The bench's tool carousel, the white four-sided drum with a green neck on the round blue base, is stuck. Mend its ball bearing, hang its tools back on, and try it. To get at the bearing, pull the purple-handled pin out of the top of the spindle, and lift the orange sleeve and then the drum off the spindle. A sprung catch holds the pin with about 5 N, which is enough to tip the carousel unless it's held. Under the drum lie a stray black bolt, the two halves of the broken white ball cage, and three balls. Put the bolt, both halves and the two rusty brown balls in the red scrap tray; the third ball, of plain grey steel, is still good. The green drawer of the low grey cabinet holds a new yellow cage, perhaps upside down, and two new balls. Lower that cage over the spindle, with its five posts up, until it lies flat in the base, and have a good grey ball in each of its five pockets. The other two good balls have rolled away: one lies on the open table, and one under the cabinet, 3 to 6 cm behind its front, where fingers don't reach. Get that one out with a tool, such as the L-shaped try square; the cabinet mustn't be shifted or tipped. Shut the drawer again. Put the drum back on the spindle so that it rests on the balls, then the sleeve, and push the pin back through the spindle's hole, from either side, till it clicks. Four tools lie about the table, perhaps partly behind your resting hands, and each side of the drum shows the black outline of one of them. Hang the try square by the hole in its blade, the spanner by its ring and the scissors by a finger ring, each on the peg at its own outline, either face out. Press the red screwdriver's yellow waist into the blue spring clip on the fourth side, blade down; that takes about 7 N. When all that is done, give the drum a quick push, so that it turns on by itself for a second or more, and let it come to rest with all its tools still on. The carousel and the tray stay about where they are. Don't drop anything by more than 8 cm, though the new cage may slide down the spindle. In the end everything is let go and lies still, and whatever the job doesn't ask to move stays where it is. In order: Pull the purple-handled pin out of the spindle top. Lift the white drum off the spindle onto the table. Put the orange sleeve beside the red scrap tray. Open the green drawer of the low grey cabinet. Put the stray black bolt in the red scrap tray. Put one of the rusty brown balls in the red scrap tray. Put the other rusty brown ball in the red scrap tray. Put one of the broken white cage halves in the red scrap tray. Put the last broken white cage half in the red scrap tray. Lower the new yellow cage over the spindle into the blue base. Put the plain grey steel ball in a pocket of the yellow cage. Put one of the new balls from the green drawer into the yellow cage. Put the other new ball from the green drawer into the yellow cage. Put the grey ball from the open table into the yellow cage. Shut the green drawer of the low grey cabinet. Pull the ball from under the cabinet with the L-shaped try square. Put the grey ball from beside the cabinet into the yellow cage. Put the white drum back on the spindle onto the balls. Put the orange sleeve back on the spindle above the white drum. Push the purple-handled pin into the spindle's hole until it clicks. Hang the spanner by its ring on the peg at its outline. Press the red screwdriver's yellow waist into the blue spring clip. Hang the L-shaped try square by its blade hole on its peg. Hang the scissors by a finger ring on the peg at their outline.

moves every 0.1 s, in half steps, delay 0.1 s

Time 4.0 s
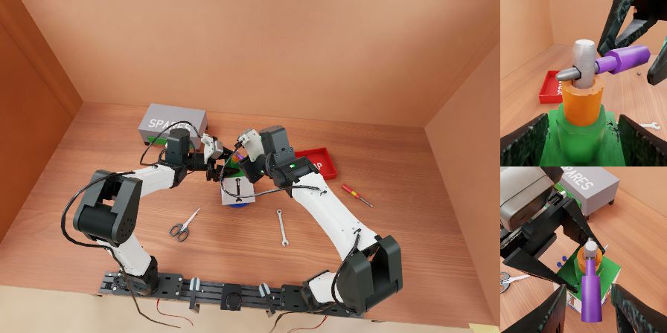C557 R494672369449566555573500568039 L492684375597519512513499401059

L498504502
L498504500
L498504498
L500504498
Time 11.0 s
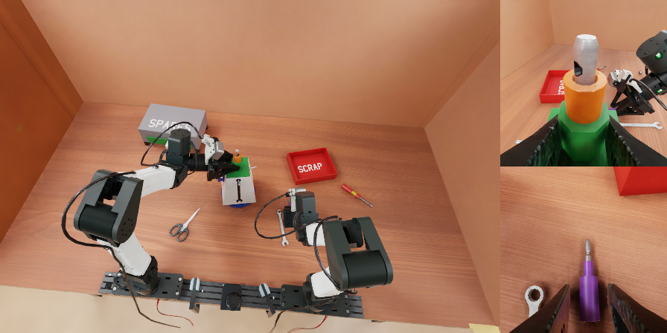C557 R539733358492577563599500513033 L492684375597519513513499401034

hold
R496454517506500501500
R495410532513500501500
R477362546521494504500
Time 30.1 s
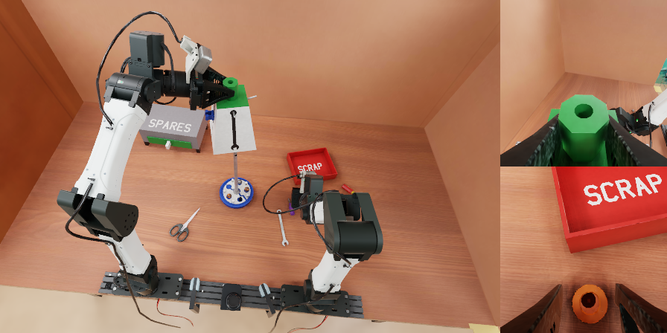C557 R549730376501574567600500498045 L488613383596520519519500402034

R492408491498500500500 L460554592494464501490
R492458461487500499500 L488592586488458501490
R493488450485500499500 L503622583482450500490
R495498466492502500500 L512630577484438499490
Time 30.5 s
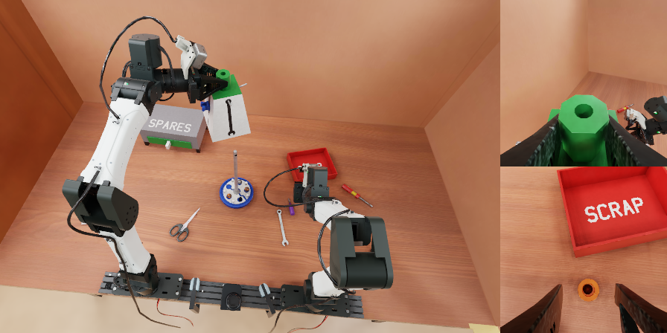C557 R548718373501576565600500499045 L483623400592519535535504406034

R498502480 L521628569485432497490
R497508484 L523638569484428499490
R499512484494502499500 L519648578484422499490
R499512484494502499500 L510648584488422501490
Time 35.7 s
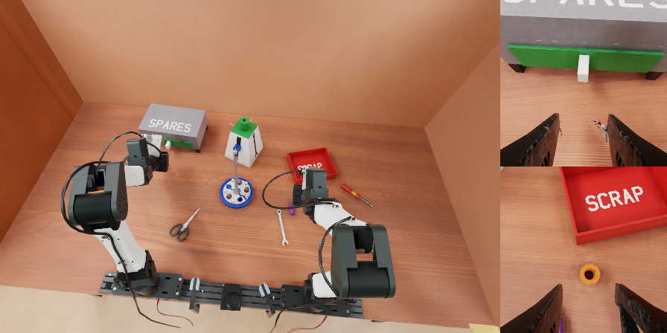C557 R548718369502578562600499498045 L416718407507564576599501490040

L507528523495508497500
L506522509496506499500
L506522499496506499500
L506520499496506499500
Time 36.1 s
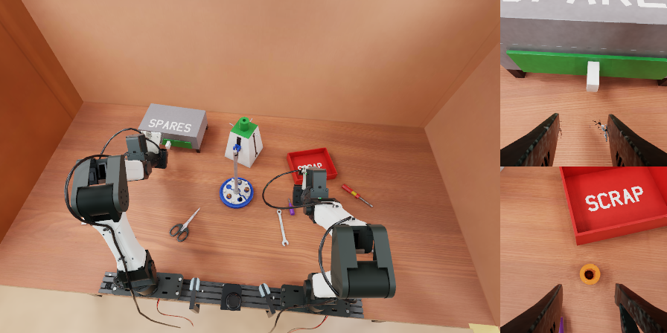C557 R548718369502578562600499498045 L415720410507565575599501489040

L504520499496506499500
L504520499496506499500
L506518499496506499500
L506512499
L502504500
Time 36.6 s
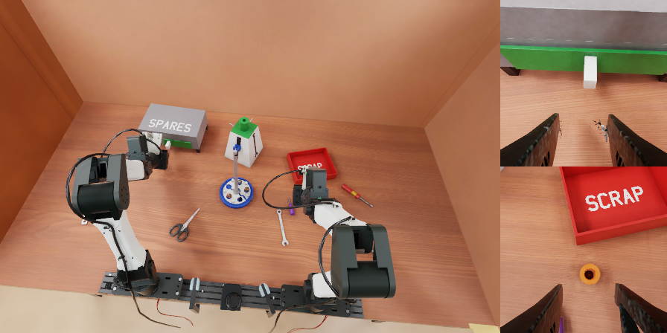C557 R548718369502578562600499498045 L416722410509567574599501487040

hold
hold
hold
hold
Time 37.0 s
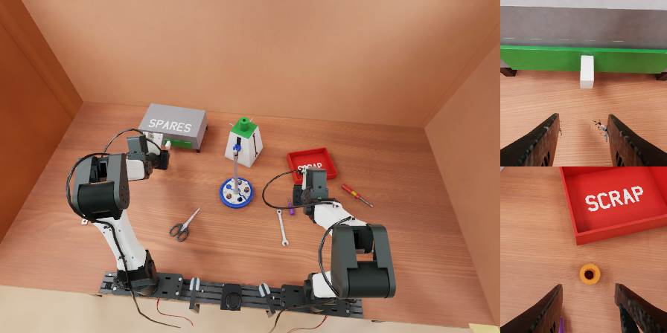C557 R548718369502578562600499498045 L416722410510567574599500486040

L504504528
L510508557500502500500
L512506567
L514504558
L513500534
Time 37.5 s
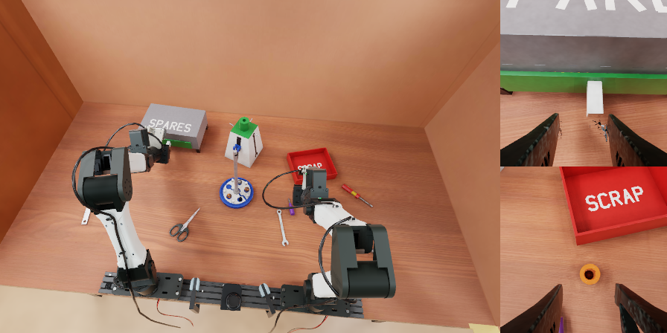C557 R548718369502578562600499498045 L416723419511567574599500485040

L507500515
hold
hold
hold
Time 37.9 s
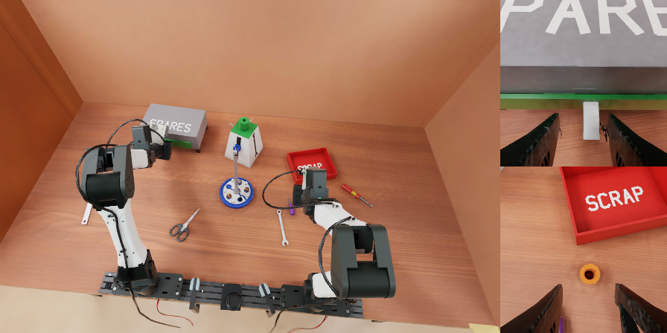C557 R548718369502578562600499498045 L417723422512566574599501484040

hold
L502502500500498500466
L500502500500498500466
L498502500500498500487
L492502500500496502495
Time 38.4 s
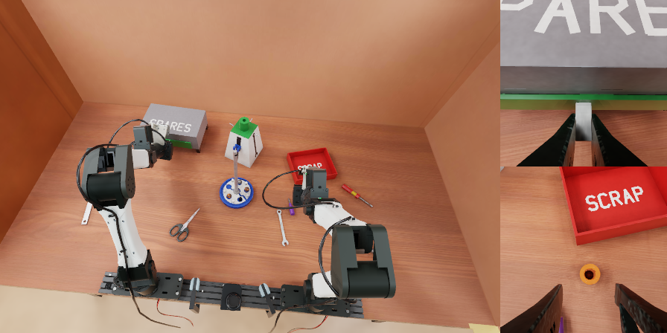C557 R548718369502578562600499498045 L419723422513566574599499483012

L492502500500498502495
L494502499500498500495
L488500474
L485498448
L485500421
L483500403
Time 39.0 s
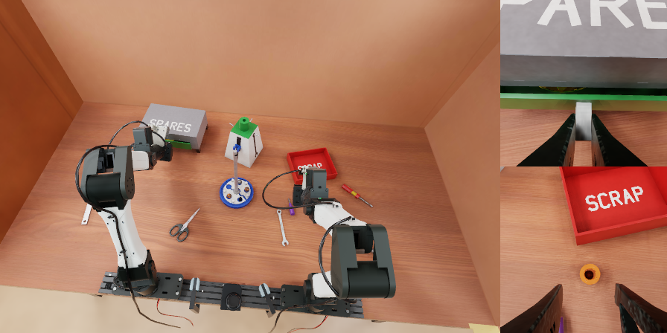C557 R548718369502578562600499498045 L418723417512566574599500485012

L485500399
L484500397
L484500407
L486500415
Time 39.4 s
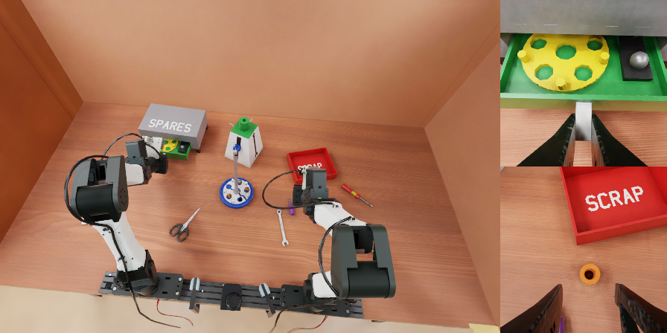C557 R548718369502578562600499498045 L416723405511566574599500485012

L487500429
L488500435
L488500445
L488500452
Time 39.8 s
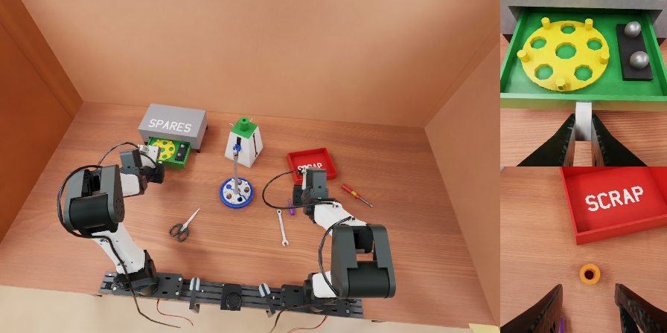C557 R548718369502578562600499498045 L415723396511567574599500485012

L490500463
L492498473
L493498477
L493500479
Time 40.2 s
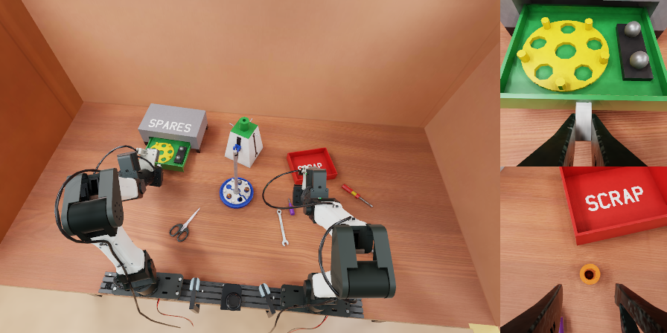C557 R548718369502578562600499498045 L414723394511567574599500485012

L493500479
L493498479
L495500485
L496498493
L496498493
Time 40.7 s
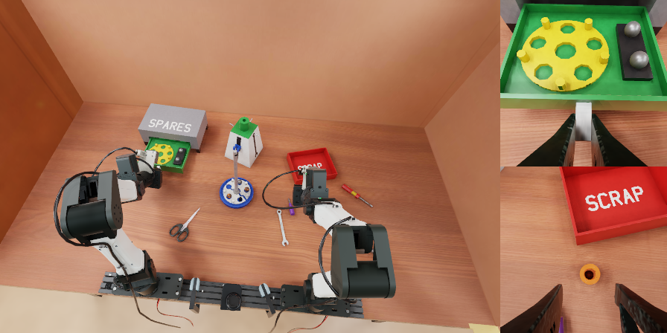C557 R548718369502578562600499498045 L414723392512567574599500485012

L497498495
R470512484498492500500 L495498495500500500519
R442526465498486500500 L497498495500500500519
R398522462502470500488 L496476491502500502512
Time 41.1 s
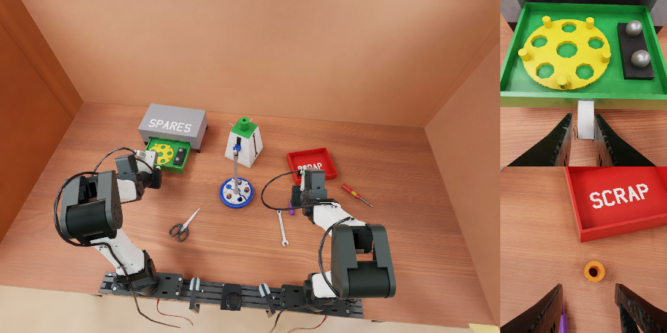C557 R545720368500579561600499502045 L413723391511567573599499485024

R373506470510460500488 L502452489
R357496479515450505486 L496422489507500503500
R352500478516446507492 L490406490507498503500
R358492485514452507500 L486416493507498503500
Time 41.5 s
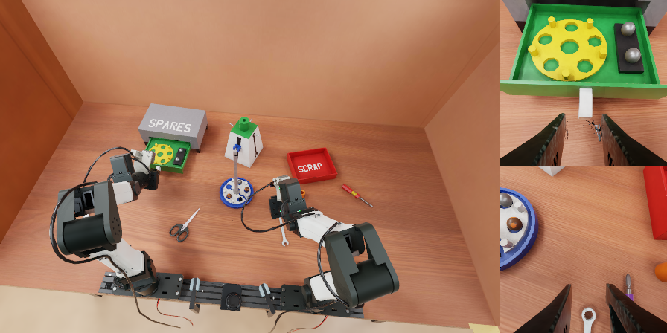C557 R522721363482575564596499528028 L413718386512569571599498486030

R360492487511456506500 L484428499507498503500
R392488494509470504500 L489452506507500503500
R417480505509480506500 L495468513507500503500
R454478516509492504500 L498474519507500503500
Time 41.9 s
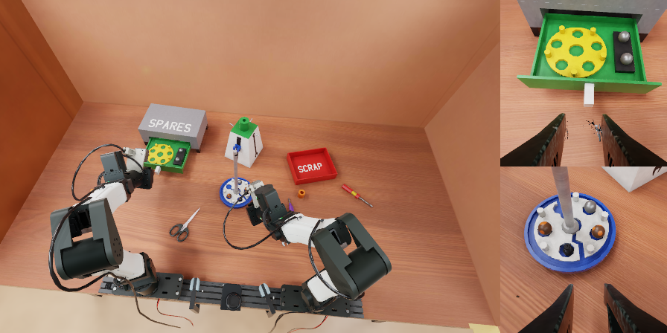C557 R502722358466572561587499549027 L411711383510569571599498487030

R475482518507498505500 L498476519507500503500
R486484519505500503500 L498476519507500503500
R486484519505500503500 L498476519507500503500
R488486519505500503500 L499480515
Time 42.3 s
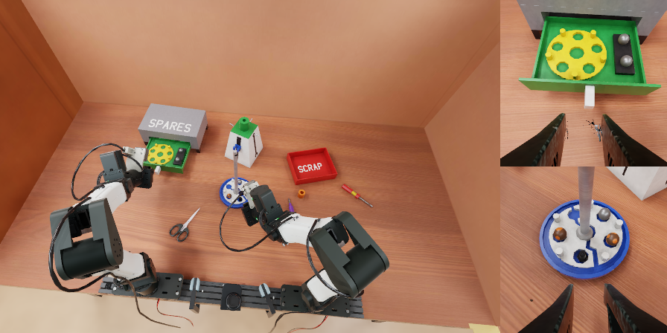C557 R498721358463570561585499552027 L411710384510569572599499487030

R488486519 L500488508
R491488514 L501494504
R494492509 L500496502
R497496505
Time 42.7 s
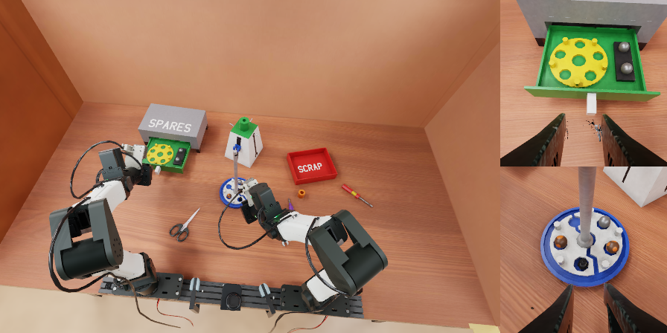C557 R497719360463569562585500552027 L410708385510568573599500487030

hold
hold
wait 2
R483486516502498502500
R467472529505494503500
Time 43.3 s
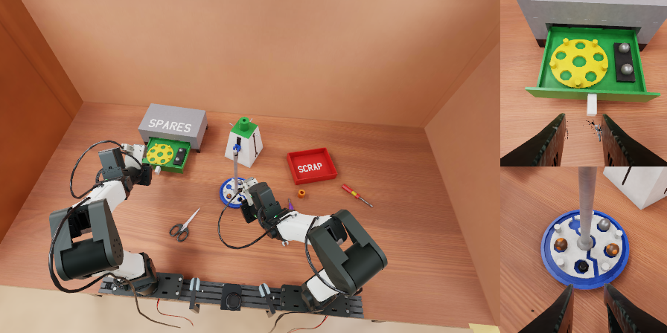C557 R497719360462569562585500552027 L410707385510567573599500487030

R461476539507494505495
R467492536505494503495
R481524518
R491540506500498500500
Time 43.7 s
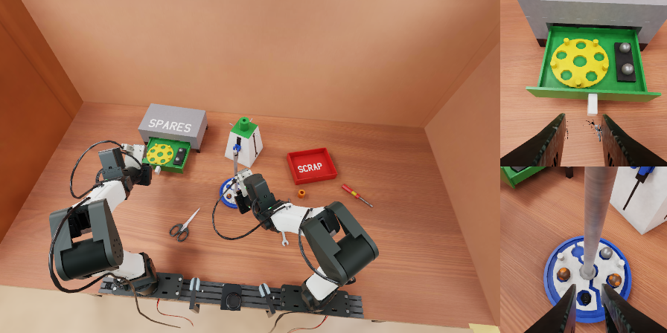C557 R491716368460565565585499553022 L410707385509567573599500487030

R499534496
R504528489495498497500
R505518487495498497500
R505516487
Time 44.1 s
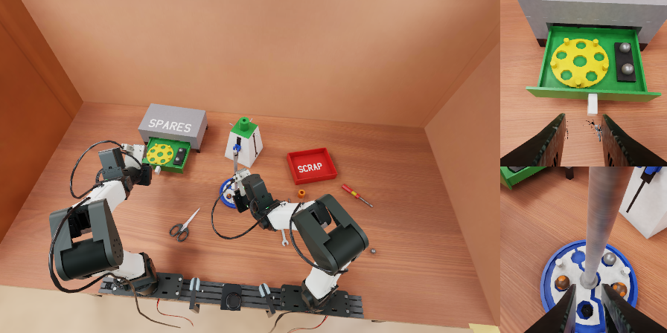C557 R490718370459563566585499553022 L410707385509567573599500487030

R505516487
R505516487
R505516487
R505516487
R504512489
R503508493
R501504496
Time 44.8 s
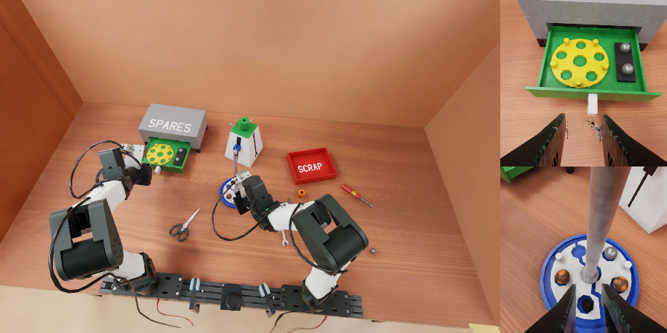C557 R490720368460565565585499553022 L410707385509567573599500487030

hold
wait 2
R502516500
R502530500
R502540500
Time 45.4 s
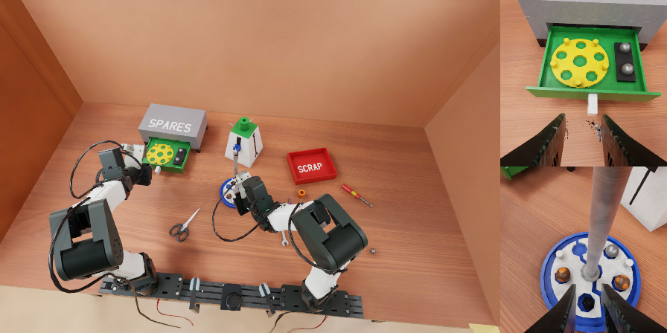C557 R490721368459565565584499554022 L410707385509567573599500487030

R502540500
R502528500
R502522500
R500508502
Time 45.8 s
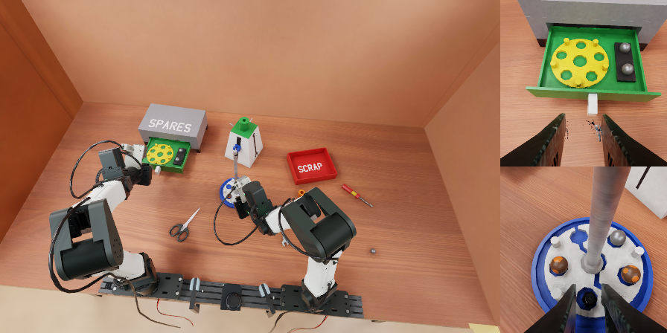C557 R491728367460565564584499554022 L410707385509567573599500487030

hold
R499498504
R499496504
R499496504
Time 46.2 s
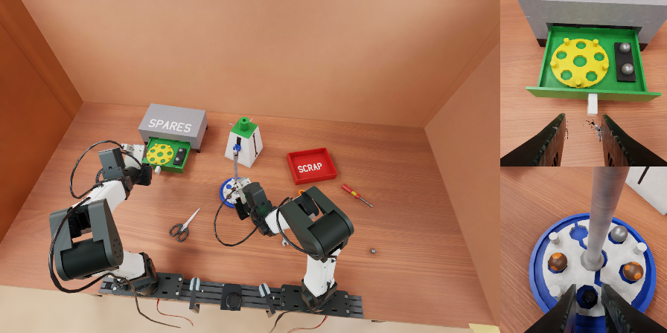C557 R491729367460566564584499554022 L410707385509567573599500487030

R501496504
R501496504
hold
hold
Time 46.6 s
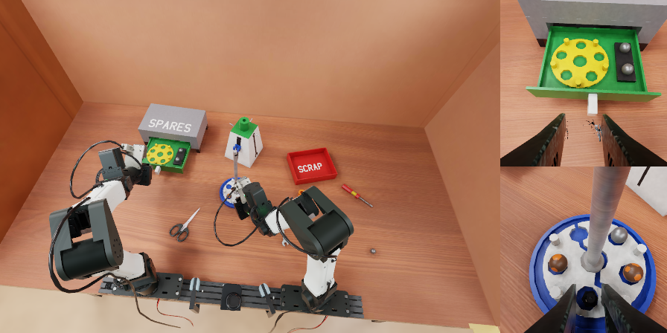C557 R491729367460565564584499554022 L410707385509567573599500487030

R500498502500500500478
R500498502500500500478
R500498502500500500494
R500498502500500500494
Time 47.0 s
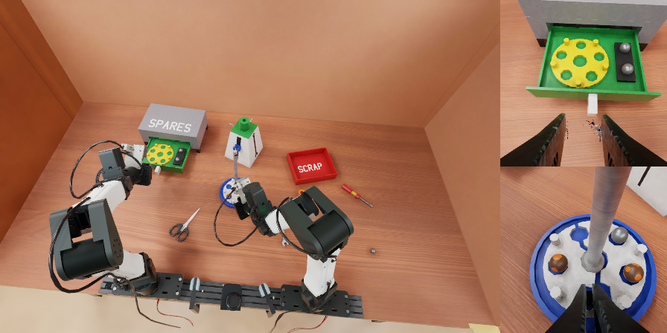C557 R491729367459565564584499554007 L410707385509567573599500487030

R498498502500500500494
R490456512507500505494
R483414524512500508494
R496398529512502508494
R508390537514506509494
R558410541509512504494
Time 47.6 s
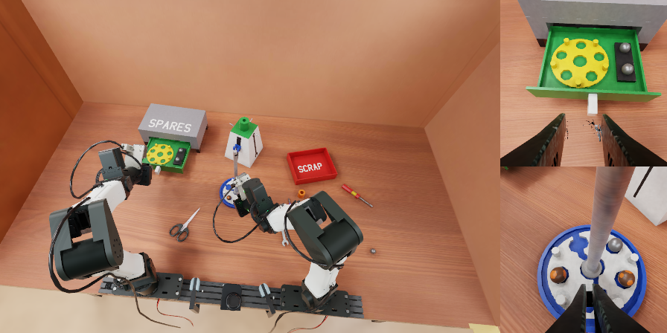C557 R491722368459565564584499554007 L410707385509567573599500487030

R600426548504518499494
R628434565502524498494
R634438574501524496494
R634458584497528495494
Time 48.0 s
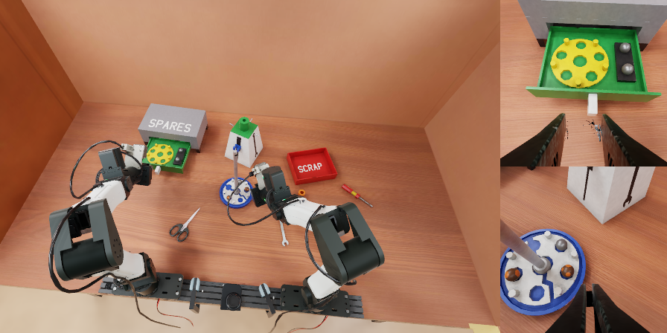C557 R510715374470569566591499542007 L410707385509567573599500487030

R633476586491528494494
R633484594489532494494
R637494596486534493494
R635490598489536496494
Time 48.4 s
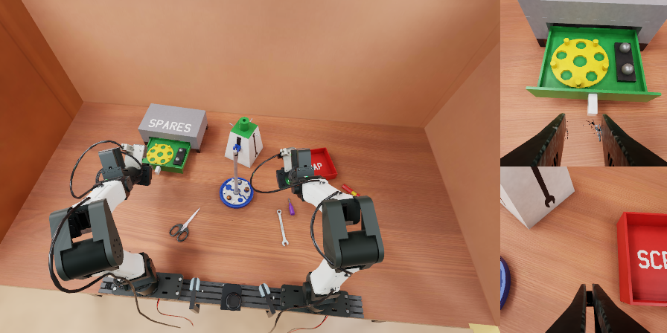C557 R534714387486576563597498523007 L410707385509567573599500487030

R636488602489536498494
R635494598489532498494
R635500598490530500494
R618508581492524500494
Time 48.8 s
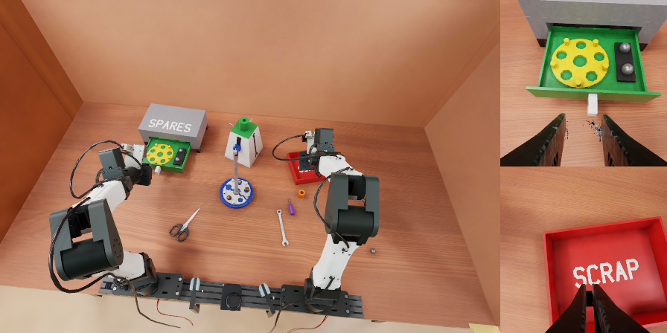C557 R557715402498583556600499504007 L410707385509567573599500487030

R599514569496518501494
R557540539496508501494
R528564517
R508568507
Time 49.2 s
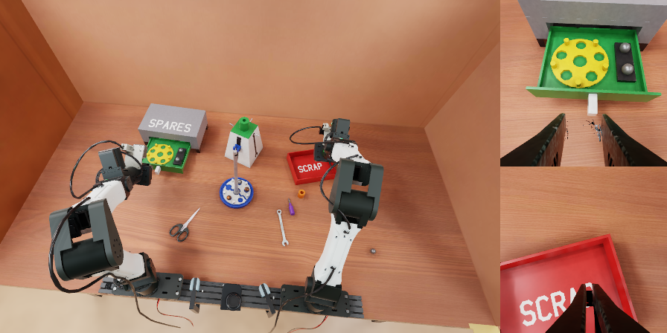C557 R571720412504585553600499495007 L410707385509567573599500487030

R502566498
R500550490494500501494
R500534490492502502494
R503518493
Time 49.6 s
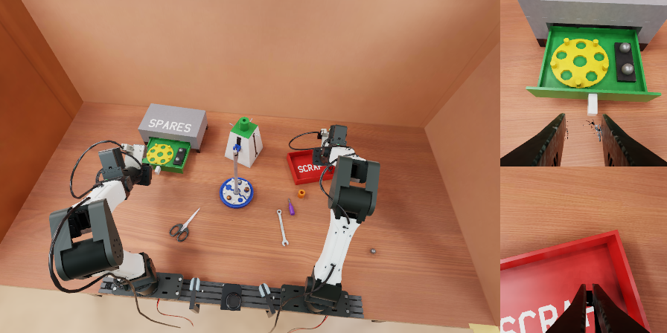C557 R572728413503585553600499495007 L410707385509567573599500487030

R501512496
R501512496
R501512496
R501510496
R502506498
